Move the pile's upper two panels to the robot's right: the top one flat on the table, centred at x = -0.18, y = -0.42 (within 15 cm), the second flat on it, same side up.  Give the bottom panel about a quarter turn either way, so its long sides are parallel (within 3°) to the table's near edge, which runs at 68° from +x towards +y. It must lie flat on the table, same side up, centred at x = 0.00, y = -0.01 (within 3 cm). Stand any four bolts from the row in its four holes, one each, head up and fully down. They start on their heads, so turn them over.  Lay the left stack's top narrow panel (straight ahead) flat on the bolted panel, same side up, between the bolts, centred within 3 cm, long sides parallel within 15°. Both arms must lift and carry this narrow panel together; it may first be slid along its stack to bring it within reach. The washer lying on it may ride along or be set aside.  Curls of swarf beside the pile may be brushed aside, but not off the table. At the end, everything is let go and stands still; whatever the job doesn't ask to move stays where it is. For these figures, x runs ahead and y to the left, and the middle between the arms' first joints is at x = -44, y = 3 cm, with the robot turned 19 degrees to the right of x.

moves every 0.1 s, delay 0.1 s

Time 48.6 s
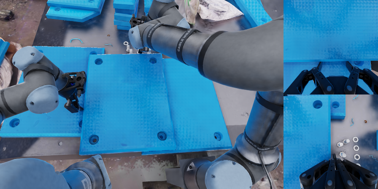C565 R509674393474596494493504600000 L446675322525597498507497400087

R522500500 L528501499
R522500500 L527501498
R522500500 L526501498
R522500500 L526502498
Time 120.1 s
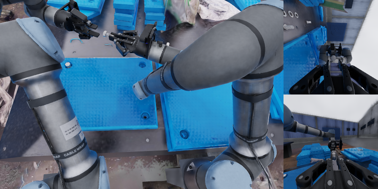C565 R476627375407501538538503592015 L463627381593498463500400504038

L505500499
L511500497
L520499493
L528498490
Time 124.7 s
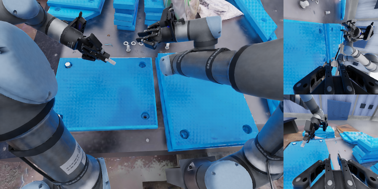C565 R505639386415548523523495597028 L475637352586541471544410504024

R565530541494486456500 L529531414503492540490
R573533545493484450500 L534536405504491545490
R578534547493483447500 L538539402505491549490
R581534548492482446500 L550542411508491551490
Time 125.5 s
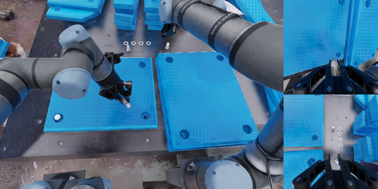C565 R538656408473596501495498600028 L496655313536592482593465507024

R538547522496491474500 L562529482513499532490
R523541513498494484500 L550522489511500524490
R513534507499497491500 L539516494509500518490
R506523503499498495500 L526510496506500512490
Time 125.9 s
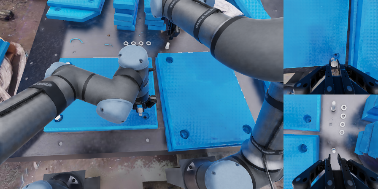C565 R549666414497600496487503599028 L510663308508599492600492506023

R503514502 L516505498504500507490
R501509500 L509502499502500504490
R500505500 L505501500
R500503500 L503500500
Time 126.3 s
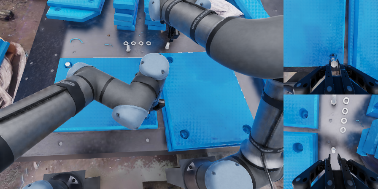C565 R550671415500600496486504599028 L515665307500600496600500505023

hold
hold
hold
hold
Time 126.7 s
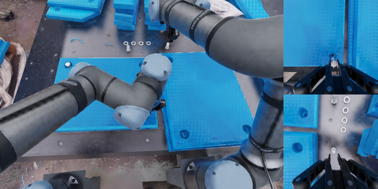C565 R550671415501600496486504599028 L515665307499600496600501505023

hold
R499503500 L500502501
R498507499 L500504502
R497510499500501501500 L500506502
R497513498 L499507502
R497515498 L499508502
R497516498 L499509501500501499490
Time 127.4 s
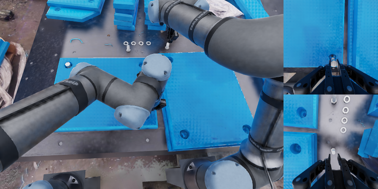C565 R549673415500600496486504599028 L516665308500600497600501505023

R497515498 L499509501
R498516498 L499510501
R499516499 L499511500
R499516499 L499512500
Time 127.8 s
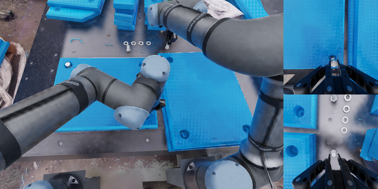C565 R549677415500600496486504599028 L516667308500600497600500505023

R500516499 L499513499
R500516498 L500514499
R500513498 L500511499
R500509498500500500492 L499512499
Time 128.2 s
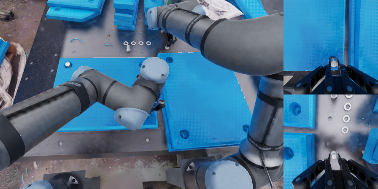C565 R549680415500600496486504599028 L516670309500600497600500505023

R500505499500500500492 L499512498
R500502499500500500472 L499513498
R500500499500500500472 L499513498
R500499499500500500477 L499511498
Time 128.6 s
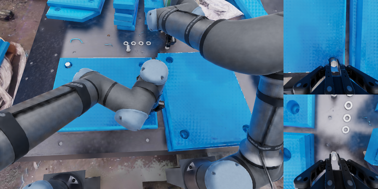C565 R548682415500600496486504599021 L516672309501600497600500505024

R500500500500500500480 L500500500500500500490
R500500500500500500485 L500500500
R500500500500500500485
R500500500500500500485
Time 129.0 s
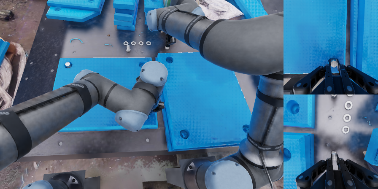C565 R548682415500600496486504599015 L516674309501600497600500505023

hold
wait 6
L499501499498500501490
L499501498
L499503498
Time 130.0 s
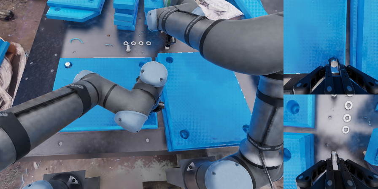C565 R548682415500600496486504599015 L516674308501600498600500505023

L499505499
L499505499
L500505499
L500503499
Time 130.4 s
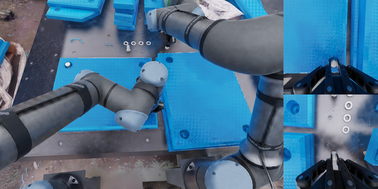C565 R548682415500600496486504599015 L515674308500600496600500505023

L500502499
hold
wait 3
R500493500 L500501499499499500515
R500486501 L500501500499499500515
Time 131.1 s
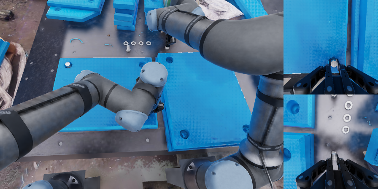C565 R548682415500600496486504599015 L515675308500600496600500505023

R500466501 L500500500500500500515
R500446503 L500499500500500500515
R492430499501501505490 L500491501500500500514
R485421495502503509490 L500484502
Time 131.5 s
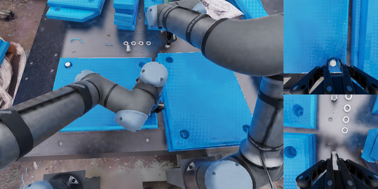C565 R548676415500600496486504599015 L515675308500600496600500505038

R465427483503507521490 L492471503499500496500
R448436473505510532490 L484461504498500492500
R432446464506513542490 L462455506494499481500
R421452457507515548490 L443451508491499471500
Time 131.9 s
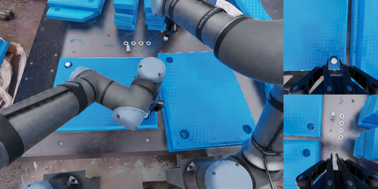C565 R541659411485599498491500600015 L514669308503600494600498505038

R415455454507515552490 L428450516488499462500
R413455451507516554490 L419448526487500455500
R412455449507516555490 L423450545489502452500
R412455448507515555490 L428451562492503450500
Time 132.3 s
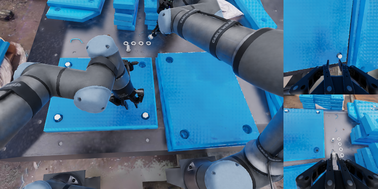C565 R521649402446584509506493600015 L498658311530594483595471507038

R415456448507515554490 L437454580496504450500
R435464456505511542490 L454466566498503462500
R435467456505511542490 L458469573499503464500
R450474464504508533490 L470479554500502475500
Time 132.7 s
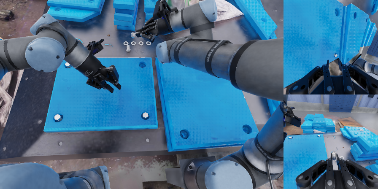C565 R501640392420555522521493597015 L483648327563574476577437507038

R449474464504508534490 L469478563500504472500
R446473463504509536490 L466476572499505468500
R448475466504509534490 L461472585499506463500
R451476468504509533490 L457469594499507459500
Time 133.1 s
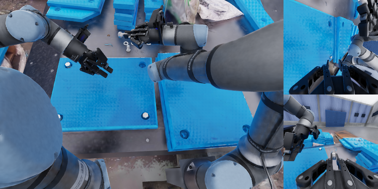C565 R488633384409529530531496595015 L475642342578557473560420506038

R462481473503507527490 L456469595499507458500
R471485479502505521490 L457470594499506459500
R482490486501503514490 L462473584499505463500
R489494492500502508490 L467477574499505467500
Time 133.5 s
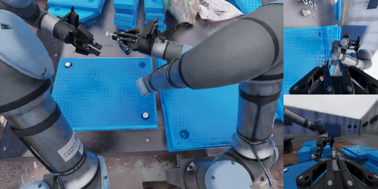C565 R479629377407508536537501593015 L466635361590531468534406504038

R494497496500501504490 L482481556499504473500
R497499498 L495485541499503479500
L507490524500502486500
L514493511500501491500
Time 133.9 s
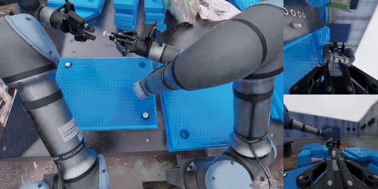C565 R476627375407502538538503593015 L460629379593504464506400505038

L512496504500501495500
L509498501
L505499500
L503500500
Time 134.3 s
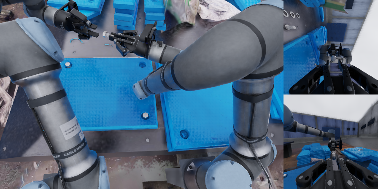C565 R476627375407502538538504592015 L462628381593499463500400505038

hold
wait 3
L505500498
L510501495
L519501491
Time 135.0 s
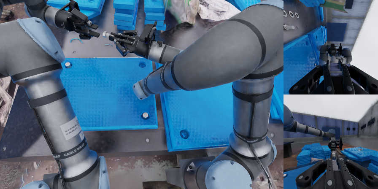C565 R476628375407502538538504592015 L463628381593498463500400505038

L526500487
L526499487
L524499489
L517499492500500500492
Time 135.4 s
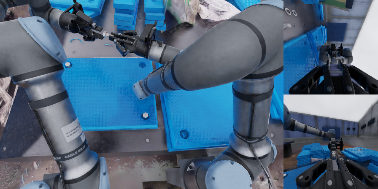C565 R476628375407502538538504592015 L468628379593498463500400505038

L511499495500500500492
L506499497500500500462
L503499498501500500462
L501499498501500500467
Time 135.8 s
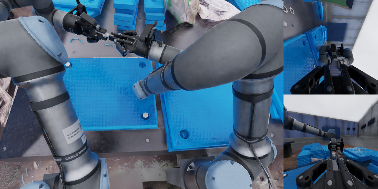C565 R476628375407502538538504592016 L472628377593498463500400505031

L501499499501500500470
L500499499500500500475
L500499499500500500475
L500499499500500500475
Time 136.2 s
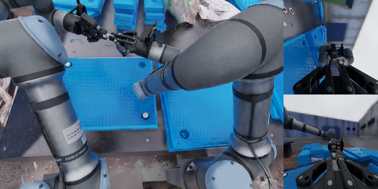C565 R476628375407502538538504592016 L472628377593498463500400504025

R500499500500500500514
R500499500500500500513
R500499500500500500513
R500499500500500500513
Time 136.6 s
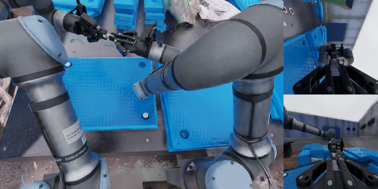C565 R476628375407502538538504593016 L472628377593498463500400504025

R500499500500500500511
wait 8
R499500500
R506500498 L494501503
R513500495 L488501506
R530500492502500498500 L484503508500499503490
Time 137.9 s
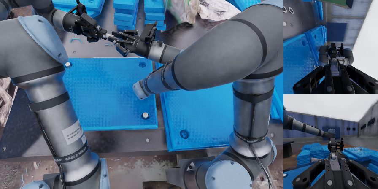C565 R476627375407502538538504593028 L472628377593498463500400504025

R546500490504500496500 L482507510500499506490
R561502502511501487505 L495513508502497515490
R571503516518501479505 L509518506503496523490
R580505531526501471510 L527524503506494534490
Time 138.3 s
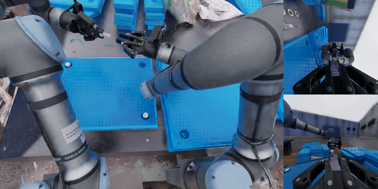C565 R486628374408504538538498592028 L468629379593504464505400504025

R587506541531501465510 L541529501507492542490
R591506548534501461512 L550533500508491548490
R594506551536501458510 L554534500509490551490
R596506553537501457513 L556535499510490553490
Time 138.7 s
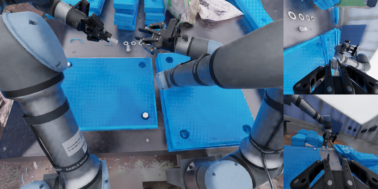C565 R506629383412520543534466587037 L477636379588536469537407500025

R596506554538501456511 L557535500510489554490
R597506555538501456513 L557535500511489554490
R597505555538501456511 L557534500511488554490
R591505552535502459511 L556534501511489554490
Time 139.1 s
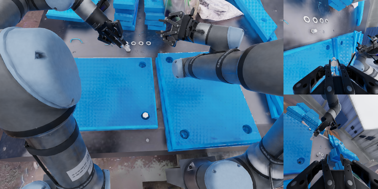C565 R529631397422535552516431570048 L490645379565573478575433498025

R586504549533502461509 L555533501511489553490
R574503542528502467508 L551534501511490550490
R564503537525501471506 L547536500510491546490
R549503528518501478505 L537541500508493536490
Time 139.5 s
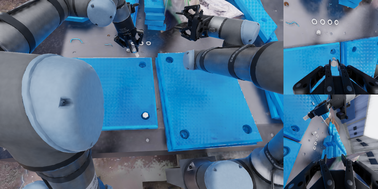C565 R549632408436541565491412548058 L503654378527596488596473501025

R537504521514501483500 L528545500507495527490
R524503514509500489500 L518540500504497517490
R515502509505500494500 L511535499503498509490
R508501505503500497500 L506525499501499505490
